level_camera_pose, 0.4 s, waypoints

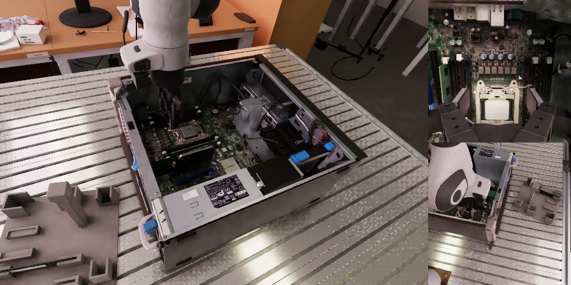R -66 423 451, 0 100 -1, -45 1 89, 64. Camera 525, 9 75 66, 99 -12 0
R484606363500600499455501589064

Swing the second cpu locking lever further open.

R487608364500600499470500595063
